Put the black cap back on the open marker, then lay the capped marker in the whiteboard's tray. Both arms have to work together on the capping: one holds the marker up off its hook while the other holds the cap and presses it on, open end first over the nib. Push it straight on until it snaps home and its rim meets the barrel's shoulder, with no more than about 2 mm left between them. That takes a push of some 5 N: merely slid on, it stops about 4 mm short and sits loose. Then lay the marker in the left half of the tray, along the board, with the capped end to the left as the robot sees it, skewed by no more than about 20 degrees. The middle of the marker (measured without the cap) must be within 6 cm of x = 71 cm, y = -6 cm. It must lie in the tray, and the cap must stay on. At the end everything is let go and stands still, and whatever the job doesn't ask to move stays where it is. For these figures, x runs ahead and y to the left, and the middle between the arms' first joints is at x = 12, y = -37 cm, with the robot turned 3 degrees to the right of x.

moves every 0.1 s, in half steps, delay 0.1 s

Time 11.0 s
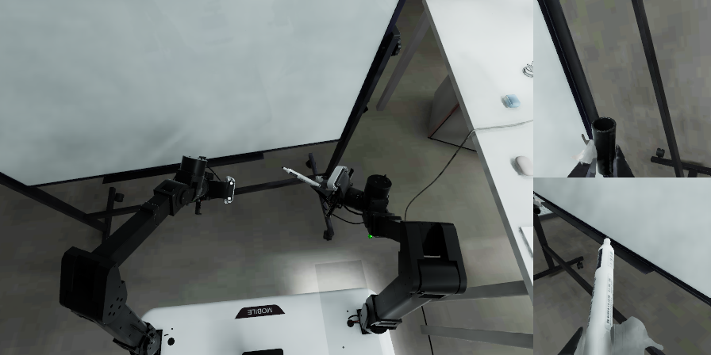C564 R523700334413526542544500590015 L450703339509587549483550415013

R390528436496448500490 L549492471494504499490
R407520462498468500490 L540498482
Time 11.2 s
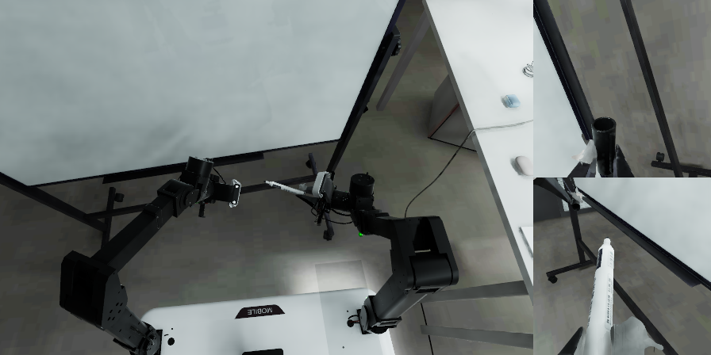C564 R512702329408527527528500596015 L455702337511587548481549415013

R417516483496484500490 L532502487
R438508501 L521502492
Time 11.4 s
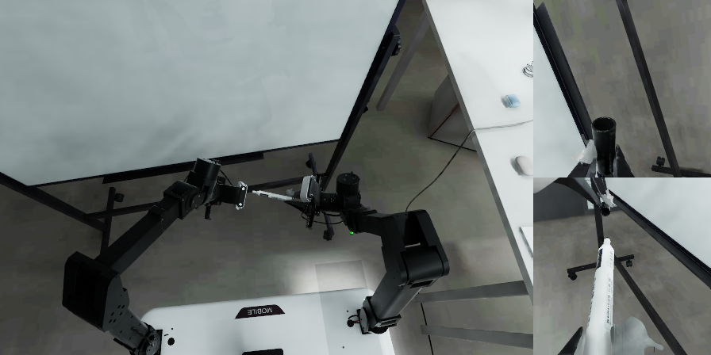C564 R504703326406526520521501598015 L459702336512587548481549415013

R453508507 L515504494
R477508504 L507504495
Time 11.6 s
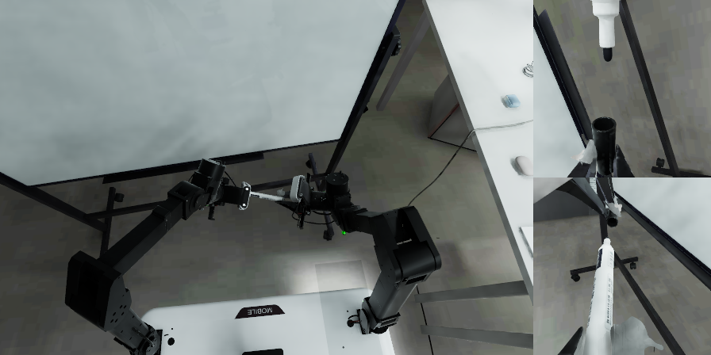C564 R499703327406527520521500598015 L461702335512587548481549415013

R492508501 L500504496
R498508498 L496504496
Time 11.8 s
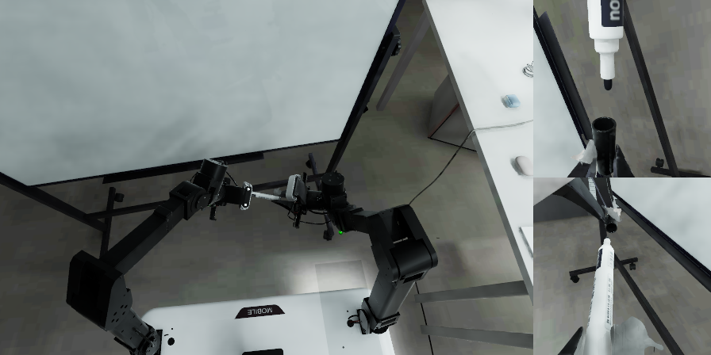C564 R498703327406527520521501598015 L461702335511587548481549415013

R500508498 L496504496
R500510498 L498504496
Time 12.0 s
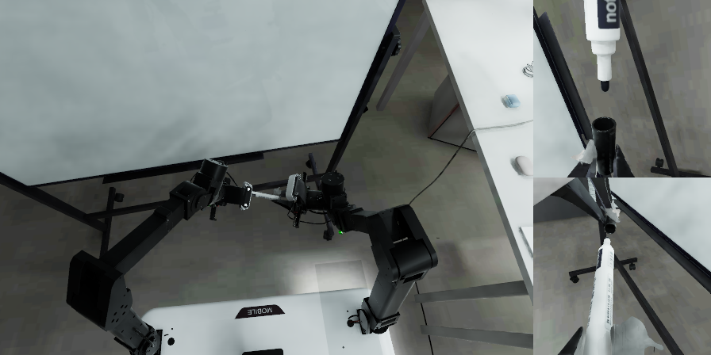C564 R498703328406527521522501598015 L461702335511587548481549415013

R500510498 L498504496
R500510498 L496504498
R500508496 L496504498
R500508496 L498504496
R500508496 L498504496
R500508496 L496504496
R500508496 L496504496
R500508496 L498504496
R492506499498502498490 L498504496
R484502500 L496504498
R480500502 L496504498
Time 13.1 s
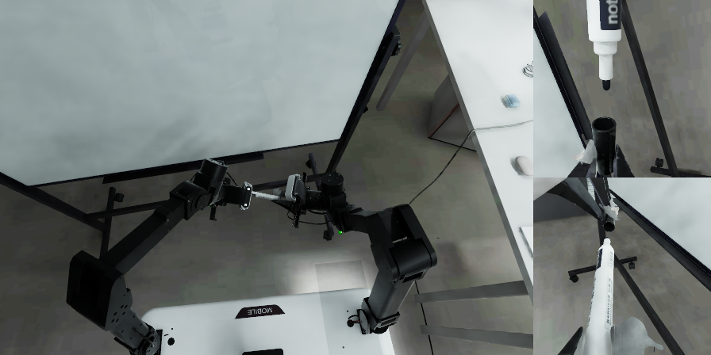C564 R497704328406528521522501597015 L461702335511587548481549415013

R479498506 L498504496
R487500505 L498504496
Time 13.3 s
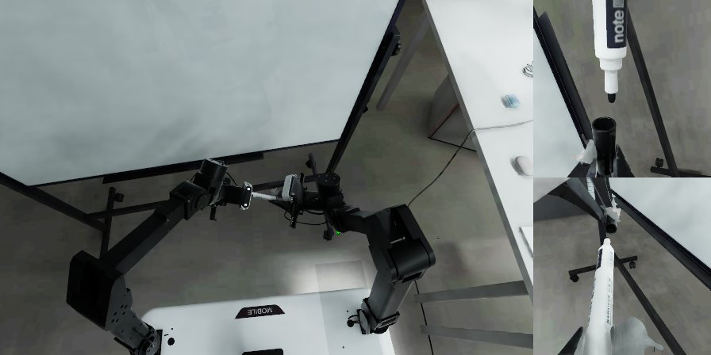C564 R496704328406528521522501597015 L461702335511587548481549415013

R494500503 L498504496
L498504496
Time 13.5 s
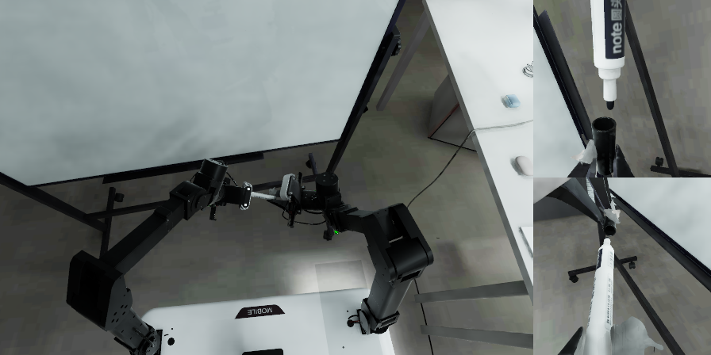C564 R495704328406528521523502597015 L461702335511587548481549415013

L498504496
L498504496
L498504496
L498504498
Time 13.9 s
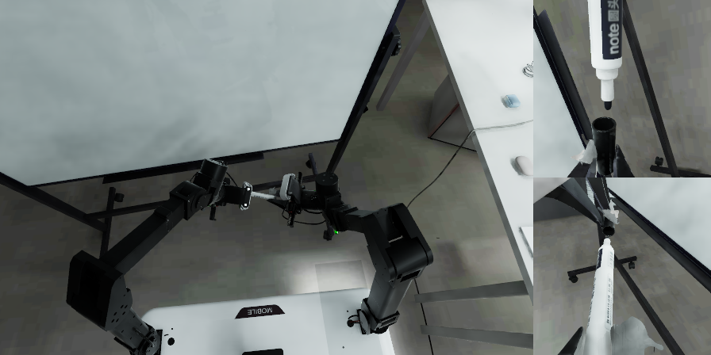C564 R494704328406528521523501597015 L461702335511587547482549415013

hold
hold
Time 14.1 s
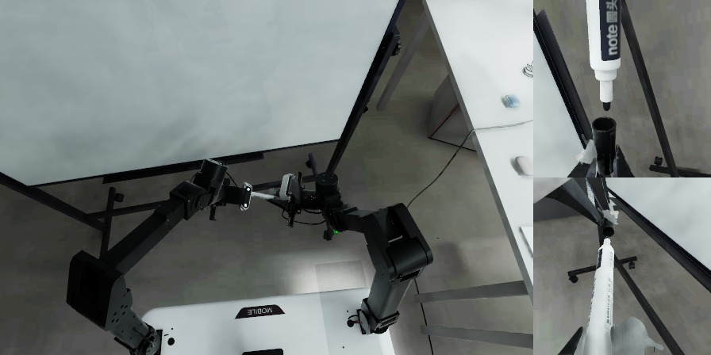C564 R494704328406528521523501597015 L461702335510587547482548415013

R496498502
R490498503
R492498501 L504500498
L506500497
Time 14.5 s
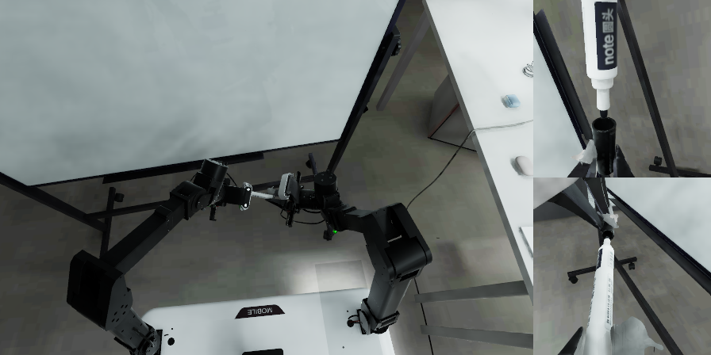C564 R493703329406528521522501597015 L461702335510588547482548414013

L512500497
L516500498
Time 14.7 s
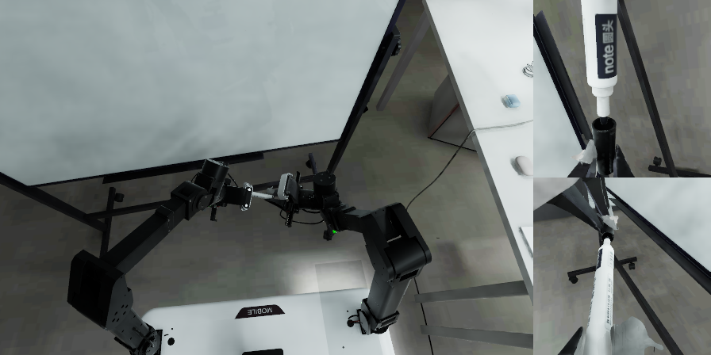C564 R493703329406528521522501597015 L461702335510588547482548414013

L519498496
L517500496
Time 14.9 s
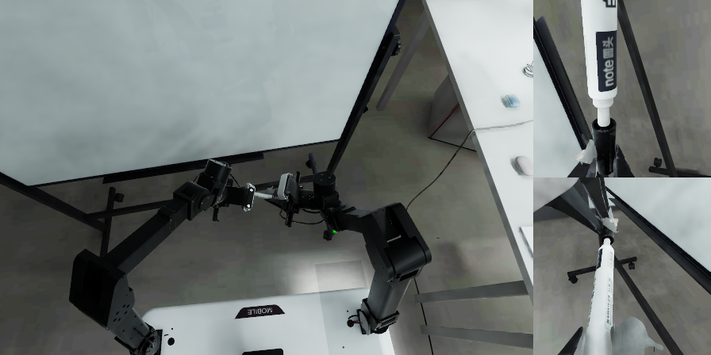C564 R493703329406528521523501597015 L464702334511588547481548414013

L517500496
L517498496
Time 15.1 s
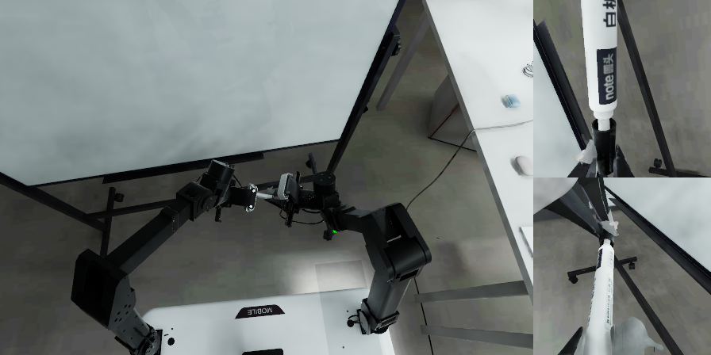C564 R493703329406528521522501597015 L465702334511588547481548414013

L517500496
L516500498
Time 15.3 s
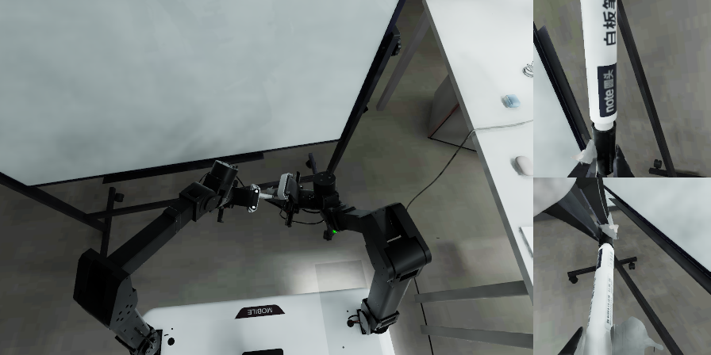C564 R493703329406528521522501597015 L467702333510588547481548414013

L519500496
L523500494
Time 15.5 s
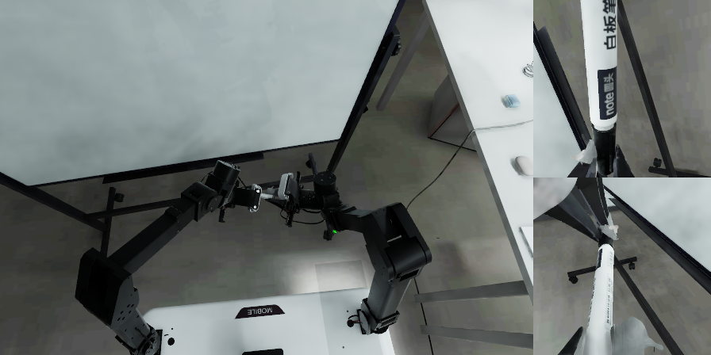C564 R493703329406528521523502597015 L467702334509588547481548414013

L527500493
L535498492
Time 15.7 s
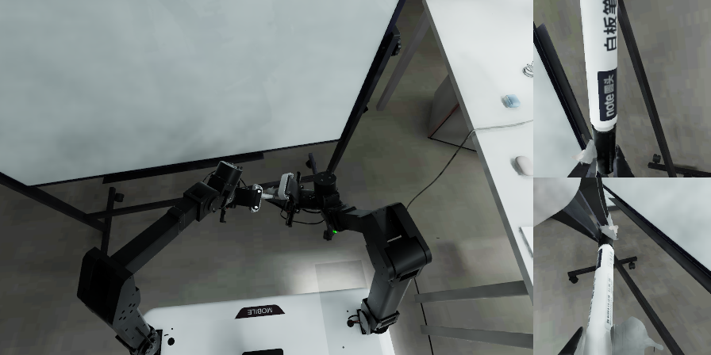C564 R493703329406528521523502597015 L467702333507588548482548414013

L533498491499504494490
L533498491499506492490
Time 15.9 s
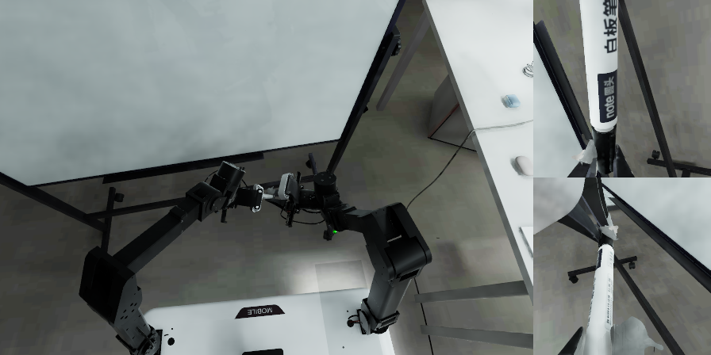C564 R493704329406528521523502597015 L467702333504588548482548414013

L533498491499506490490
L533498493499506490490
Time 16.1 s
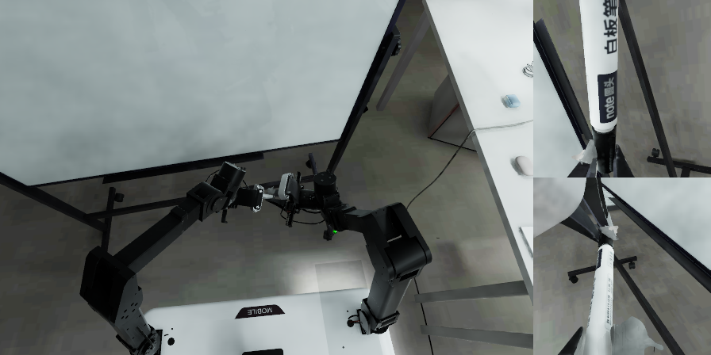C564 R493704329406528521523502597015 L467702333504588548482548414013

L533498493499506490490
L533498491497508490490
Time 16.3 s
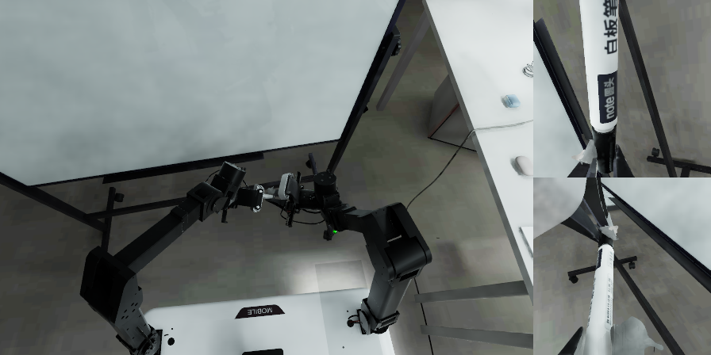C564 R493704329406528521523502597015 L467702333504588548482548414013

L533498491497508490490
L533498491499508490490
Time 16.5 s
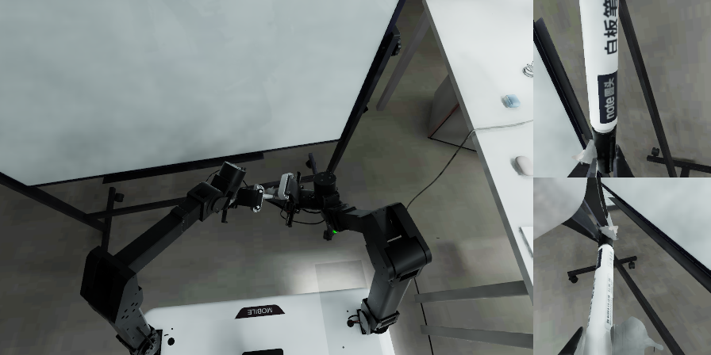C564 R493704329406528521523502597015 L467702333503588548482548414013

L533498491499508490490
L533498493499508488490
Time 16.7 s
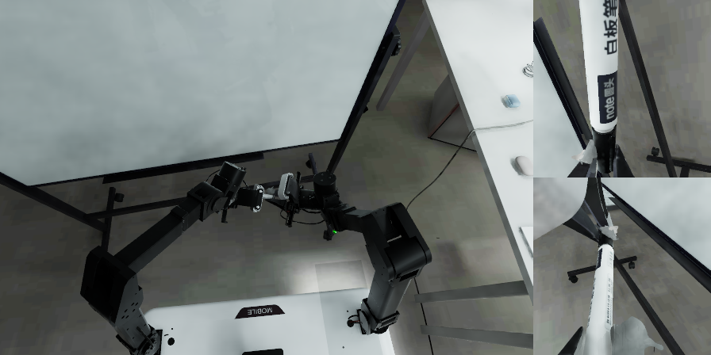C564 R493704329406528521523502597015 L467703333503588548482548414013

L533498493499508488490
L533498491499508488490
L533498491497508488490
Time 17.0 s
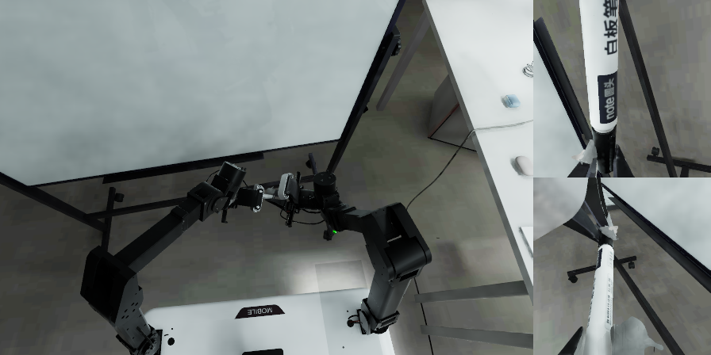C564 R493704329407528522523502597015 L467703334503587548482548414013

L537498492497508490490
L541496490497508490490
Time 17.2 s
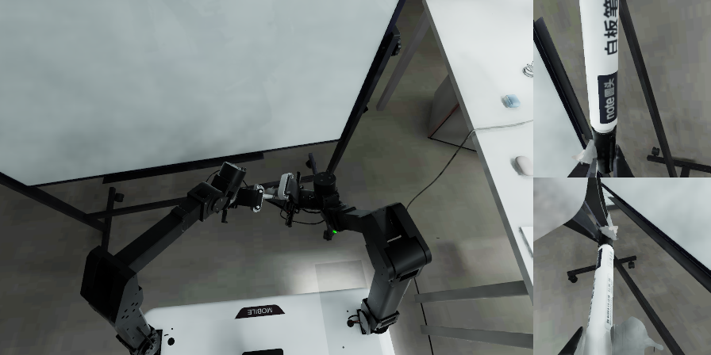C564 R493704329407528522523502597015 L467703334503588548482548414013

L541496490497508488490
L541498490499508488490
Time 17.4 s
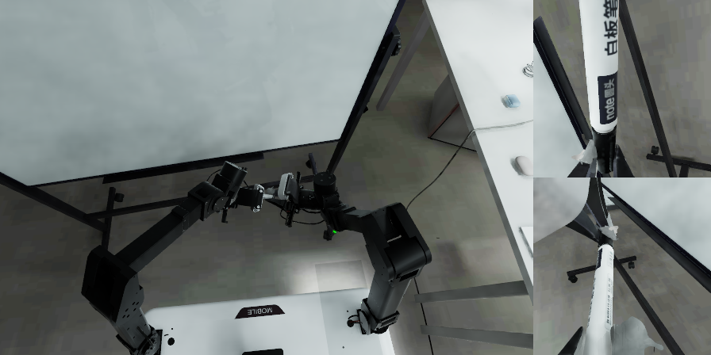C564 R493704329407528522523502597015 L467702334503588548482548414013

L537498490499508488490
L537498492497508488490
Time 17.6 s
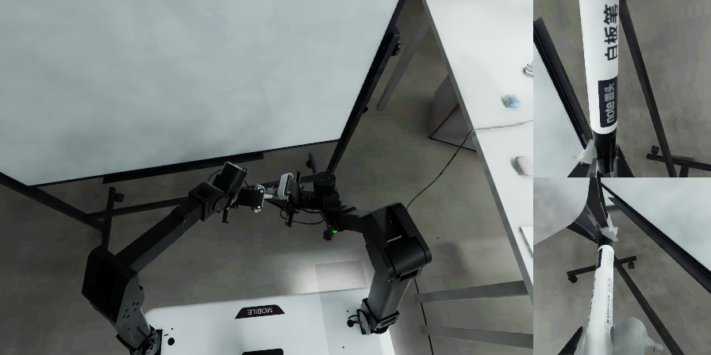C564 R493704329407528522523501597015 L468702333502588548482548414013

L537498492497508486490
L537498490497508486490
L537498490497510486490
L537498492497510486490
L537498492497510486490
L537498490497510486490
L537498490497510486490
L537498492497510486490
L537498490497510488490
R500500500500500502514 L525498493497510486490
R500500500500500502509 L513498495497510486490
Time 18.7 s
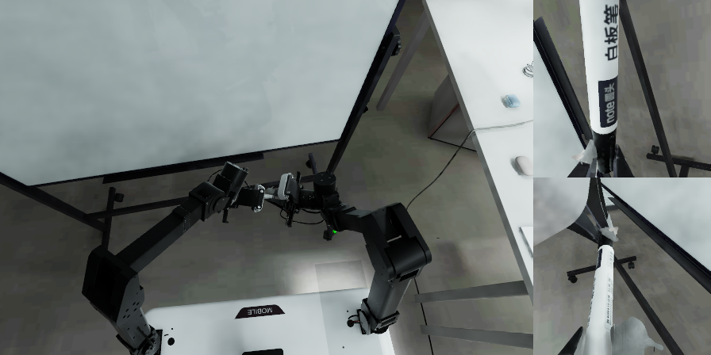C564 R493703329406528522523502597016 L468703333503588548482548414013

R500500500500500502527 L508498497497508488490
R508512505496506498520 L491492505
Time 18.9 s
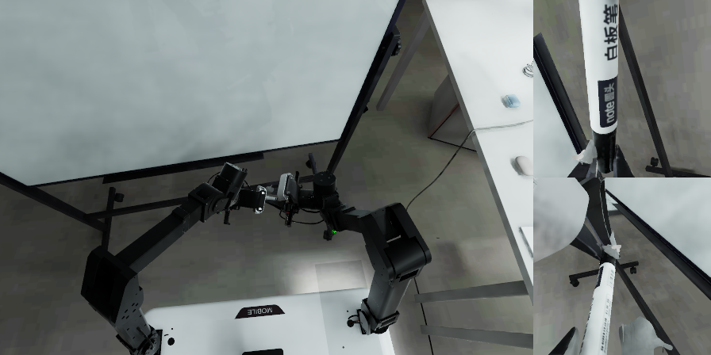C564 R492702328405525520520500598031 L470703332509588546482547414013

R524512503496506496513 L473492509
R538510498496506496500 L457494511
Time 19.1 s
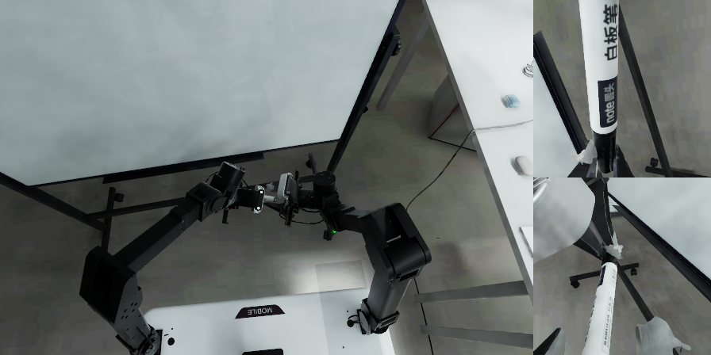C564 R492701328405525520520500598042 L469703333509588546482547414013

R555508496496506496500 L417498523506500501490
R561508492496506496500 L390504531508498501490
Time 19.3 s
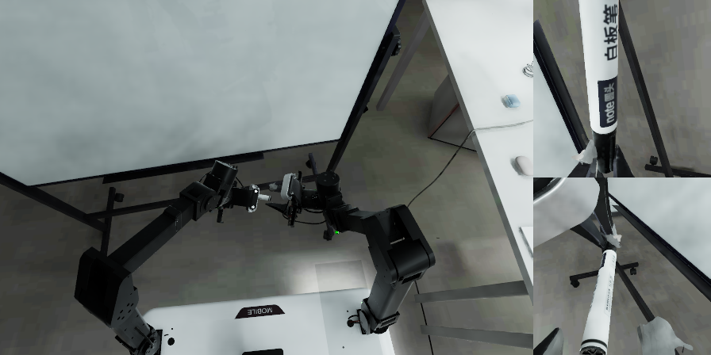C564 R497700327405525520521500598043 L461704334508588546483547413013

R563508491494504495500 L371514539512490501490
R564508489494504495500 L371522545516486502490
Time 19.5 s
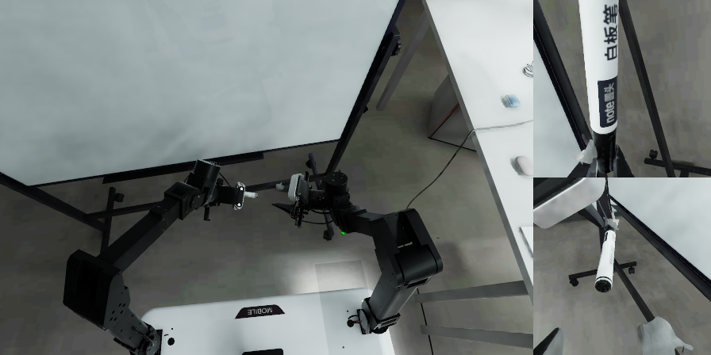C564 R501700327405525521521500598043 L451705336506588548485548414013

R554510488494504495500 L372526547518486502490
R543512489494504495500 L372524549520484502490
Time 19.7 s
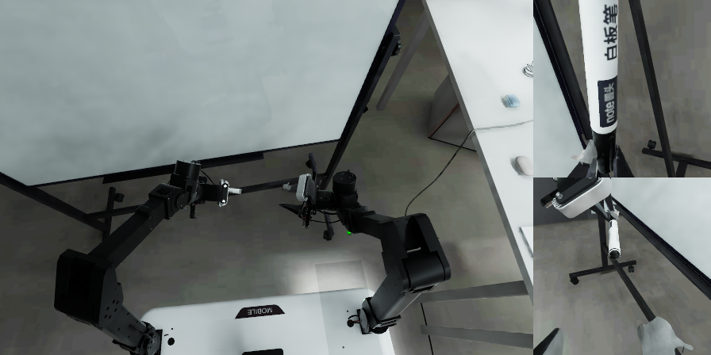C564 R506699326405525521522500598043 L438708340503586551490551415013

R527514493494504495500 L370526549520484502490
R516516498494504497500 L370530549520484504490
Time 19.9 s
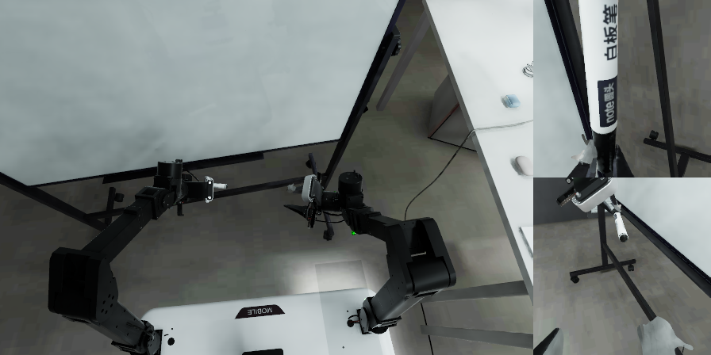C564 R509698325405525521522500598043 L422712345497582557496557418013

R510518499494504497500 L370532547520484504490
R508516499494504497500 L370530549520484504490
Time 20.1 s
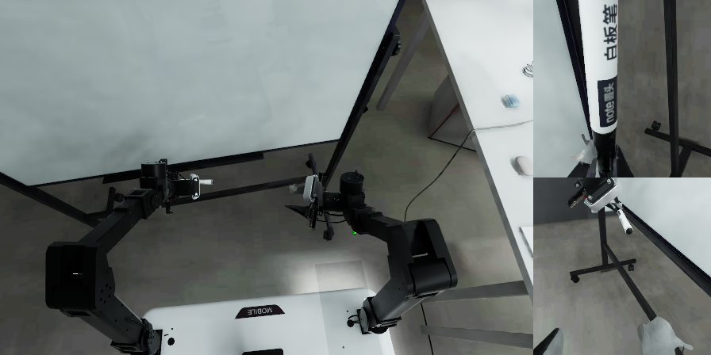C564 R509698325405525521521499598043 L409716349492579560501560420013

R508518501494504495500 L370530549518484504490
R508518501494504495500 L372528549518484504490
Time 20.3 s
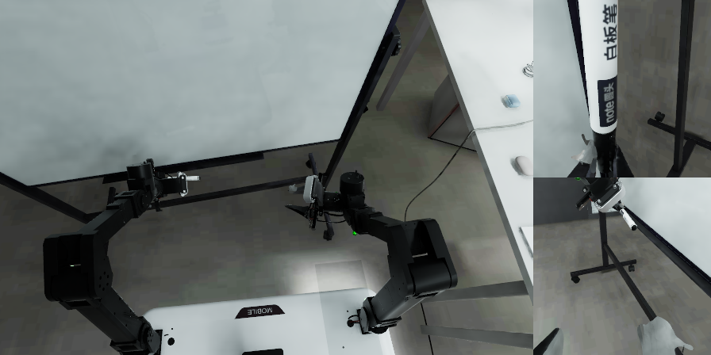C564 R509698325405525520521499598043 L400719352488577562504563422013

R508518501494504495500 L394526549518488504490
R508516501494506497500 L417528545516490504490
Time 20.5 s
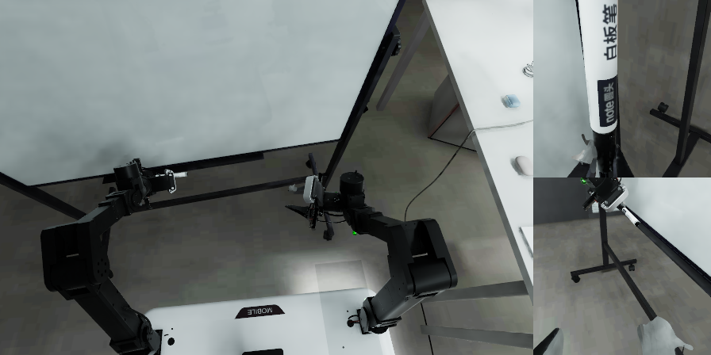C564 R509698325405525520521499598043 L388723355483575564509566425013

R510516503494506497500 L451534545510498501490
R510516503494506495500 L473538547506502501490
